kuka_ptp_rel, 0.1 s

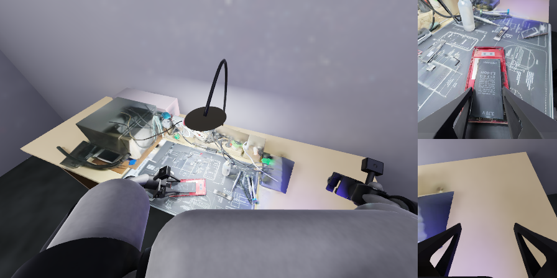R joints 47 21 56 -149 62 65 19, 313 -433 133, 61 -34 -71, -49 -87 -1, 89. L joints 28 48 10 -108 7 -15 -76, 362 195 21, 9 -85 -53, -100 -10 -1, 50. Torso joints 654. Base. Camera 63 61 633, 69 0 -72, 0 -100 1

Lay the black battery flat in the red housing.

R: GRIP(89.0)
L: PTP_REL {A1 -0.17, A2 -0.13, A3 -0.09, A4 0.29, A5 -0.14, A6 -0.09, A7 -0.01}
L: GRIP(39.5)
